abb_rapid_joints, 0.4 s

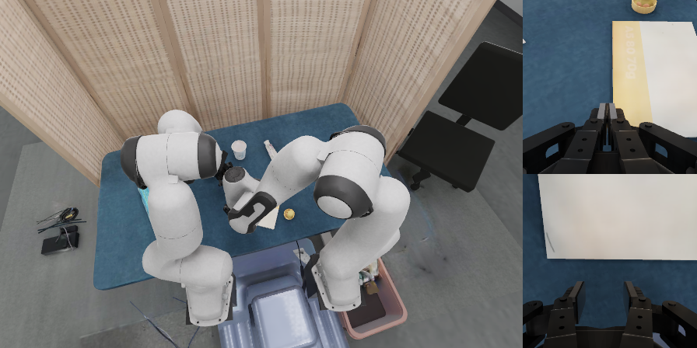R joints 26 8 30 -151 3 156 28, 224 108 72, -9 3 -100, -34 -94 0, 35. L joints -15 19 15 -137 -56 120 109, 407 119 74, -24 -65 -72, -94 34 1, 2. Camera -186 43 1126, 51 -3 -86, -9 -100 -2
T_ROB_R: MoveAbsJ [25.6,7.8,30.1,-151.0,2.7,156.3,27.8], vmax, fine, tool0;
T_ROB_R: g_MoveTo 35.4;
T_ROB_L: MoveAbsJ [-15.3,18.6,15.0,-137.0,-55.9,120.2,108.7], vmax, fine, tool0;
T_ROB_L: g_MoveTo 1.9;

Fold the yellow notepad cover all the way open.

T_ROB_R: MoveAbsJ [26.7,10.7,28.6,-150.2,-0.7,158.2,30.4], vmax, fine, tool0;
T_ROB_R: g_MoveTo 35.6;
T_ROB_L: MoveAbsJ [-15.2,20.8,13.6,-136.4,-58.4,120.9,110.4], vmax, fine, tool0;
T_ROB_L: g_MoveTo 1.7;
